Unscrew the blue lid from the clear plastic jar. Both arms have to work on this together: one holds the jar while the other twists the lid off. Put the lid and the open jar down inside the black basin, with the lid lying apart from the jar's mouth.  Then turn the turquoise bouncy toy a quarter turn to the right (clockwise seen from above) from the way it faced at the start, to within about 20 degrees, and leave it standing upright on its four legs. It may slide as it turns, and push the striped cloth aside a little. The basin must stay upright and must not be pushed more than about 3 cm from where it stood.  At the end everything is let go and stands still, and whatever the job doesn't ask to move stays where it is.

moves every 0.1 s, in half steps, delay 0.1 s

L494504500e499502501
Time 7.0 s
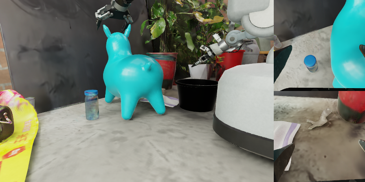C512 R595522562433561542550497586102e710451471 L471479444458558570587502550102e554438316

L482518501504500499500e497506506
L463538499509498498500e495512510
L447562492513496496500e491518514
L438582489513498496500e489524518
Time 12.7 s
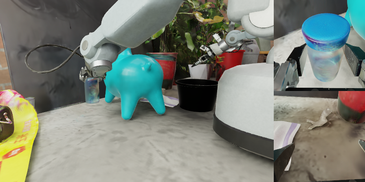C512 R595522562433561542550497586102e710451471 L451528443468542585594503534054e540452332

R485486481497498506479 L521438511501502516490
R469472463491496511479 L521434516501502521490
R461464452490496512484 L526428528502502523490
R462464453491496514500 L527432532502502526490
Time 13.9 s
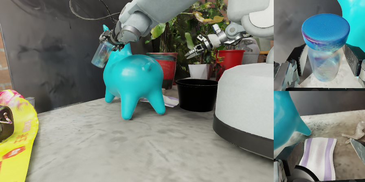C512 R576504539417549527542522588081e710452465 L466491459454522586581550531053e550447323

R461464449488494514500e500500497 L541448541503502524490
R461464452490496512500e500500500 L541448544502502526490
R461466452492496512500 L544452544500502524490
R459464450491496514500 L545452546500502524490
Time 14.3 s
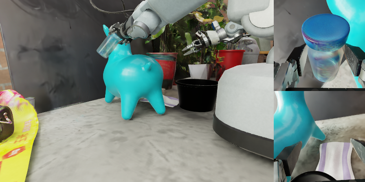C512 R568497529412543521537532587081e709453463 L474482467451513586571564530053e553449325

R459462450489494515500 L548456546503502524490
R458462452491494514500 L551458546503502524490
R459464453491496514500 L551466546502502523490
R459462453491496514500 L551466546502502523490
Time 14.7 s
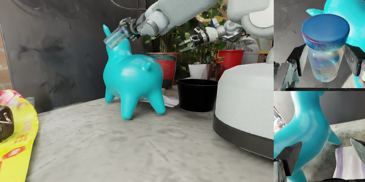C512 R561491520408536515530541586081e707455461 L483474476451503587558576530053e554453328

R459462453491496514500e490508501 L553474546502502523490
R459460453489496515500e490510504 L556478546500502524490
R459462450491494514500 L559488546500502524490
R459462453491494514500 L559494543502502523490
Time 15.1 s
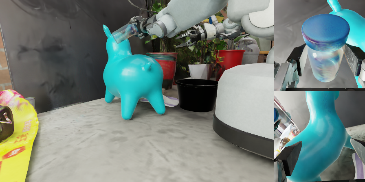C512 R553484510405528511524550583081e705457460 L494468485452494588543585529053e556458333

R459460453491496514500 L559510541501502521490
R459460453491496514500 L559518538501500521490
R462462456491496514500 L554524535501500518490
R469468463492496512500 L546526529499502514490
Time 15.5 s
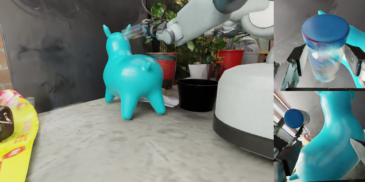C512 R545477501402520506516557581081e701460457 L506469492454486588529591530053e559463339

R476474471494496508500 L533522521500500511490
R485484484497498506500 L518514511500500506490
R492492494 L517512509500500506490
L515508511501500507490
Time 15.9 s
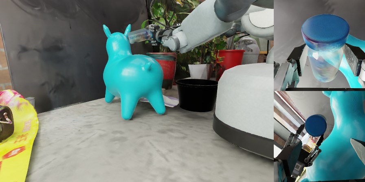C512 R541473496401515504512560579081e698462456 L512473496456483588522593529053e561466342

L517510512500500506490
L512508508
L511506506501500504490
L512506508
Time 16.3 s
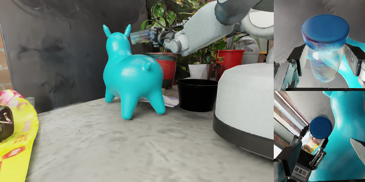C512 R541472496401514504512560579081e698462456 L515475498457481588519594529053e562467344

L511508509498500504490
L512506508500500506490
L506502503
hold
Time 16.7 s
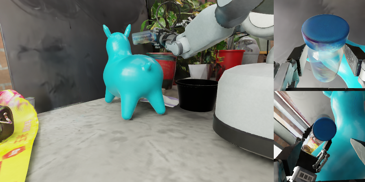C512 R541472496401514504512560579081e698462456 L518476499457480588516594529053e562468346

hold
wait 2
R479504503
R456508505
R467506503
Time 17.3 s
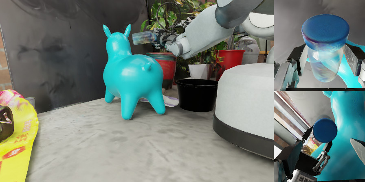C512 R538473497401514504512560579081e696464456 L518476499457480588516594529053e562468346

R470506500
R467510503
R465508503e473518527
R480506502e489508526
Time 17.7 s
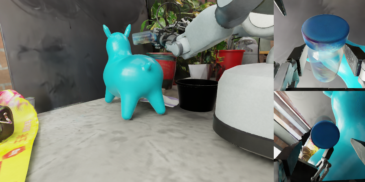C512 R532474497401514504512560579081e690468458 L518476499457480588515594529053e562468346

R483504499
R483504499
R482504501
R484504501
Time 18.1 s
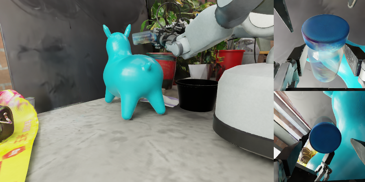C512 R528475497401514504511560579081e687470462 L518476499457480588515594529053e562468346

R487504501e492504521
R486504499e495502524
R486504499
R492502500500500500460
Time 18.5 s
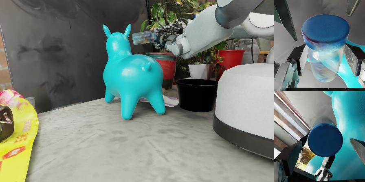C512 R525475498401514504512560579081e685471464 L518476499457480588515594529053e562468346

R499502501499500499460
R500502500499500499460
R501502501500500500460
R501502501500500500460
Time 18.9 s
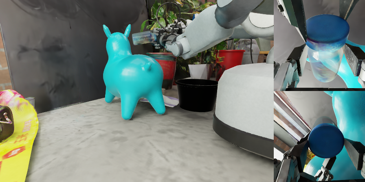C512 R524475497401514503512560579058e684471465 L518476499457480588515594529053e562468346

R501500501500500500460
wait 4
R500502500547494498490
R500502500594486495490
R500502500612484495490
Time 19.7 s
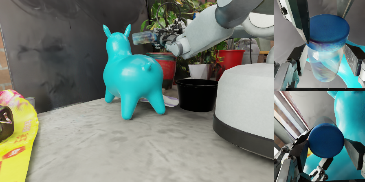C512 R524475497401514504509540591058e686470470 L518476499458480588515594529053e562468346

R499500501612484495490
R497502500609484494490
R499502501611482496490
R499502501611482496490
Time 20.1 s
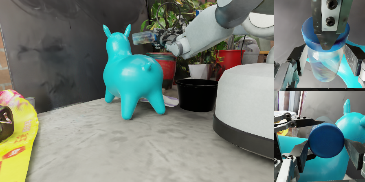C512 R524475497401515504498460591058e689464488 L518476499457480588515594529053e562468346

R499502501612484495490
R499502501609486494490
R500502503609484494490
R498502504609484494490 L506500503
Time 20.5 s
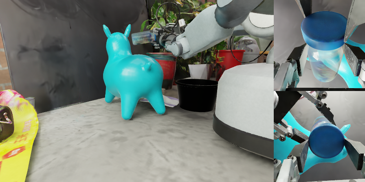C512 R524475497401515504487406531058e689457502 L517476499457480588515594529053e562468346

R497502506612486495490 L510500505
R505502506562492497490 L510500505
R514500503514498498490 L511500503
R518500502 L510502502
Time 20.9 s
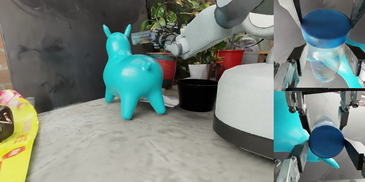C512 R525475497401515504485405473058e688451511 L517476499457479588515594529053e562469346

R513502502 L503502500
R511502503
R513500502
R515500502e516494494
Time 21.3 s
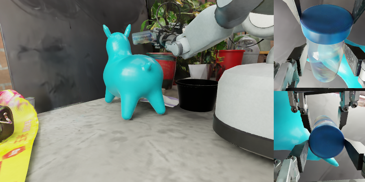C512 R528475498401515504484405473058e690449512 L518476499457479588515594530053e562469346

R516498496
R514500495
R509500495
R503502497
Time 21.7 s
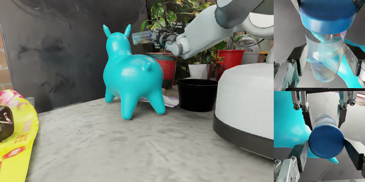C512 R530475498401515505484405473058e693448511 L518476499457479588515594530053e562468346

R500502497
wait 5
R527504497494500484490 L503498500497502497490
R554508496488500470490 L506496500496504493490
R557510494489498467490 L506488500496504493490
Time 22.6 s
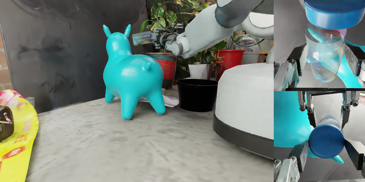C512 R534477498403524505476406476058e695445513 L518476499458482589517594528053e562468345

R550524492489498467490 L504486499496502493490
R545536496489498467490 L501486499497502494490
R544538500489498467490 L504488499497504494490
R541542503490500466490 L503490500496504493490
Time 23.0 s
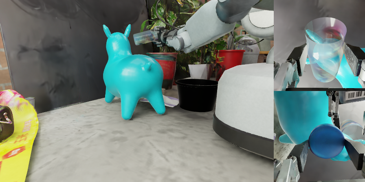C512 R546485497412548500452413485058e699436517 L519475500459487590523594524053e561467343

R539544504490500466490 L504488499496502493490
R540544502487498466490 L504486499496502493490
R539546504489498467490 L504488499496504493490
R538548509489500467490 L501486499497504494490
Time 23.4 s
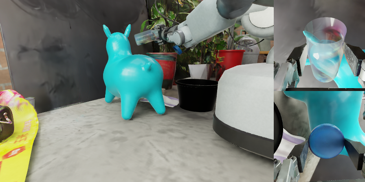C512 R555496496428570494431428493058e697434520 L521474500461492592529593520053e561466341

R538548506489500467490 L501486499497502494490
R537548507490500466490 L504488499496502493490
R538550506489500464490 L504488499496502493490
R538552506487500466490 L503486500496504493490
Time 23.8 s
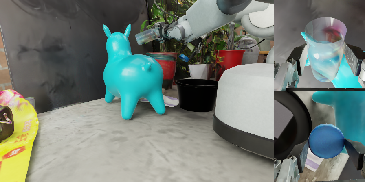C512 R565507496449585487414448498058e692437522 L522473500463497593535592516053e559464340

R539554507489500467490 L503488500496504493490
R537556504489500467490 L501486499497502494490
R534556501490500468490 L501488499497502494490
R528560501491500473490 L504488499496504493490
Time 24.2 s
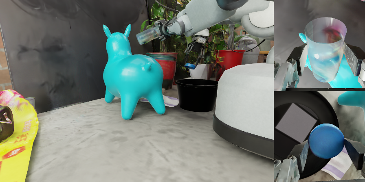C512 R573518496471593478404471502058e685442523 L523471500466502594540591513053e558463339

R527562497491500476490 L503488500496504493490
R524566494491500478490 L500488500
R520566492494500481490e464510508 L497492500
R515568489495500486490e467506511 L496496498
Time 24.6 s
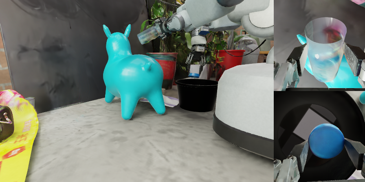C512 R579531494487595472401488503058e678448522 L524470500468506595544589510053e557463338

R510568490496500487490 L496498498
R505568485498500491490 L497496500
R501568483
R502568479
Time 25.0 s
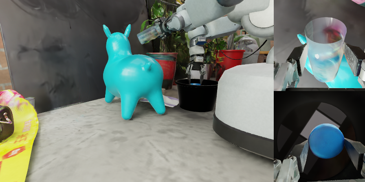C512 R580544492494595470400494503058e672451522 L524470500468506594544589510053e557463338

R504570478e479516492
R501564480e478514493
R501554486
R496542490
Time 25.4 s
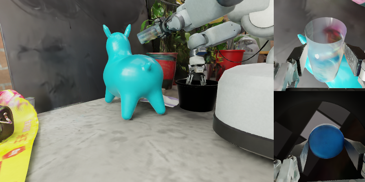C512 R580557487494595470400495503058e669454520 L524469500468505594544589510053e557463338

R502524493
R503520494
R500522494
R500522492
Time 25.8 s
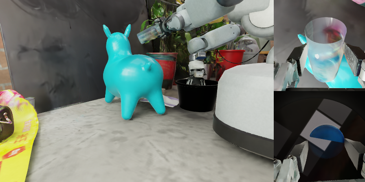C512 R579563486494595470400495504058e667456518 L524469500468505594544589510053e557463338

R500518494
R500516494
R500516494
R500514494
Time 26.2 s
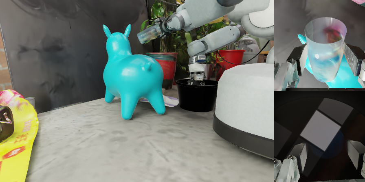C512 R579566485494595470400495504058e666458517 L524469500468505594544589510053e557463338

R499514496
R500508497500498500514
R501504499499498499513
R500500500500500500512
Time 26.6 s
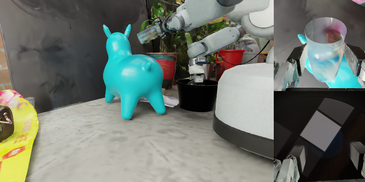C512 R579568484495595470400495503063e665459516 L524469500468505594544589510053e557463338

hold
hold
hold
hold
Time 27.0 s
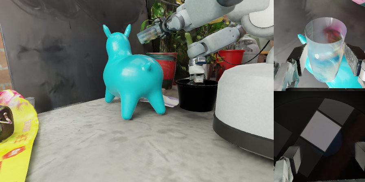C512 R579568484495595470400495503070e665458517 L524469500468505594544589510053e557463338

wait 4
R502472509 L517510501496502493490
R504444519 L534520501491506484490
R499428525 L547522503491508481490
R495424524 L547518503491508481490
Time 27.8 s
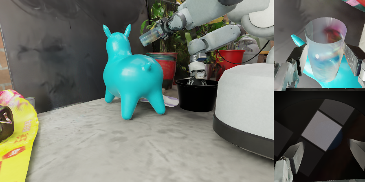C512 R581562486495595470400496503070e667456519 L528472500471512595550587505053e557463338

R496424522 L549522503489510483490
R496426525 L547518503489510483490
R499428528 L547520503491508481490
R502428531 L545518505491508481490
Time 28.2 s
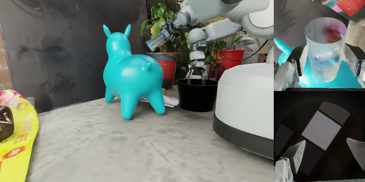C512 R581547491495595470400496503070e671450523 L537477501479523595560580495053e558463338

R502430531e509458533 L548520505491508481490
R504438543e510452534 L548520505491510481490
R511446553 L556524505488510478490
R512462543 L542516504491508484490
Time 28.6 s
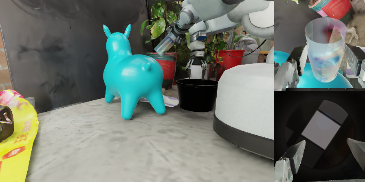C512 R583535498495595470400495503070e674442528 L546482501488532594570570485053e558464339

R512472549 L549516506491510481490
R519478556e515458522 L556526505485512475490
R523484572e515454522 L566530507484512474490
R527490573 L565528508487512474490
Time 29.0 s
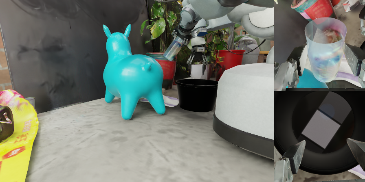C512 R587529508494595469400495503070e678435532 L557487502501542591578556473053e558466343

R527492570 L568532505486512473490
R525492572 L564534504484512474490
R525490575 L566532507484512474490e523522533
R527492573 L563532507484512474490e527522538
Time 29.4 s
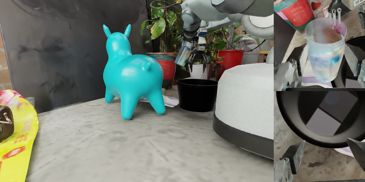C512 R592528521494595470400495503070e682429533 L570494502518550585584536460053e560470349

R527492573e505470512 L561534507486512473490
R525492572e504470513 L556540505485510475490
R528492575 L554548505485510478490
R528492572 L555552504487510480490
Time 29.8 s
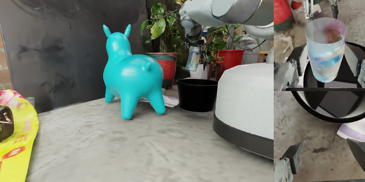C512 R598526535494595470400495503070e683424535 L583501503534554577585516451053e563473355

R517494545 L542562504489508483490
R504496519 L538566503491508484490
L527572500492504488490
Re494488508 L520572501496504493490
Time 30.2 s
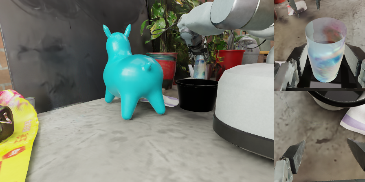C512 R601525542495595470400495503070e684422535 L591513504545554571584503445053e565475360

Re493486510 L513576499
L507578499
L506576497e481500506
L506576497e476502509
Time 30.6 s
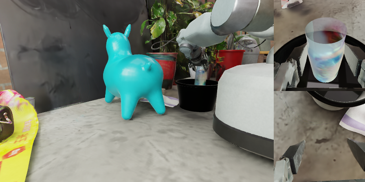C512 R601525542494595470400495503070e683421536 L592527504547554570583500444053e565476361

L503574494
L504562496
Re494486508 L504548499
Re494486508 L506528500
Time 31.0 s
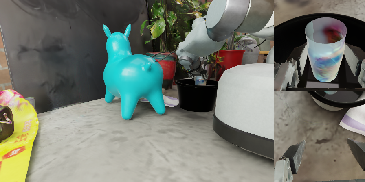C512 R601525542494595470400495503070e683420536 L592539504547554570583500444053e562476363

L503524500e481500506
L504522502e477500508
L503526497
L506522497
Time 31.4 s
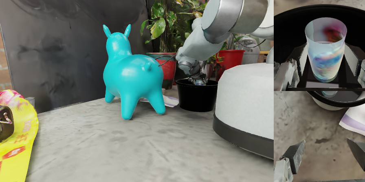C512 R601525542494595470400495503070e683419537 L592544504547554570583500444053e560476365

L504518499
L504514502
Re495488507 L504514502e484500506
Re494488508 L504514502e481500506
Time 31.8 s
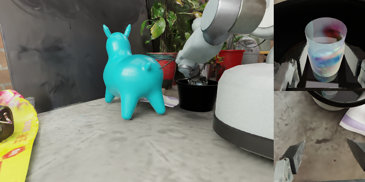C512 R601525542494595470400495503070e683419537 L593547504547554570583500444053e560476366

L503512497497500500523
L503506497499500499523
L504502499500500500521
L504502499500500500507
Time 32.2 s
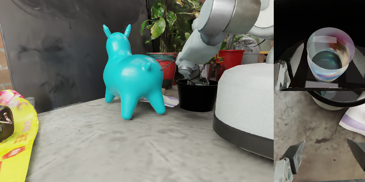C512 R601525542494595470400495503070e683417538 L593549504547554570583499444072e558476366

L503502497
L504502499
L504502499
hold
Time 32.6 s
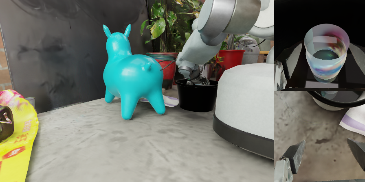C512 R601525542494595470400495503070e683417538 L593549504547554570583499444075e558476366

hold
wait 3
L491468484
L480436469
L472416466
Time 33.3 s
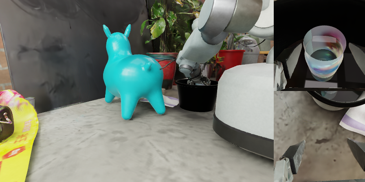C512 R601525542494595470400495503070e683417538 L592546502547555569583499444075e557475363

L471412469
L476410471
L477408475
L484404482
